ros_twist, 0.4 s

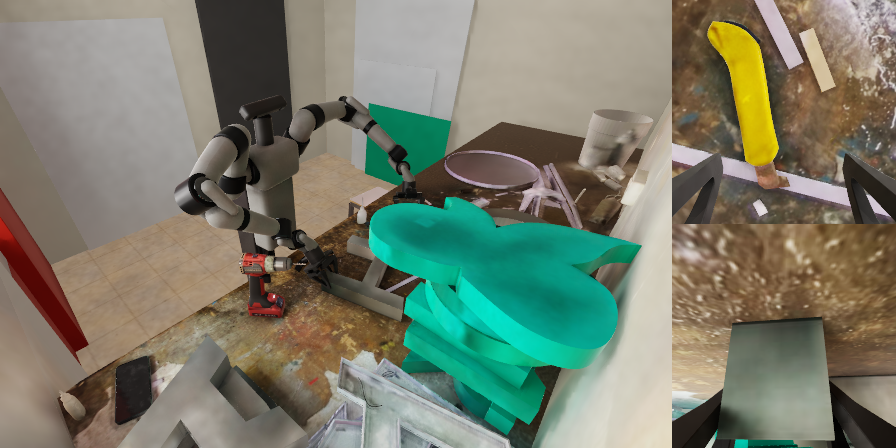R 334 -104 30, 60 4 -80, -6 100 1, 48. L 390 366 69, 24 -37 -90, -88 -48 -3, 77. Camera 793 -752 804, -47 68 -56, 83 56 0

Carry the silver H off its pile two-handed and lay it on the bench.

right_twist: {linear: {x: 0.000, y: 0.000, z: 0.000}, angular: {x: 0.00, y: 0.00, z: 0.00}}
right_gripper: {position: 0.006}
left_twist: {linear: {x: 0.002, y: 0.029, z: -0.008}, angular: {x: -0.12, y: -0.01, z: 0.24}}
left_gripper: {position: 0.078}
